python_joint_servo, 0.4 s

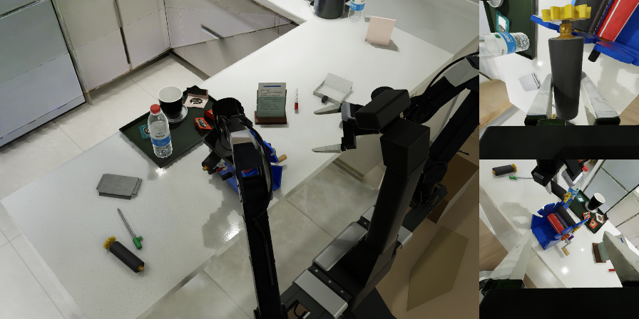R joints 54 75 -27 -29 -18 -21, 246 -93 283, 76 55 -33, 65 -65 40, 98. L joints -33 127 -106 39 12 50, 439 101 182, 48 -10 -87, -86 -22 -45, 36. Camera -235 649 1148, 48 -45 -75, -69 -73 0
right.servo_j([0.945, 1.314, -0.472, -0.514, -0.313, -0.370])
right.gripper.move(0.098)
left.servo_j([-0.574, 2.210, -1.858, 0.689, 0.208, 0.873])
left.gripper.move(0.036)

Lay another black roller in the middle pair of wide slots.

right.gripper.move(0.099)
left.servo_j([-0.698, 2.288, -2.062, 0.737, 0.236, 0.971])
left.gripper.move(0.022)
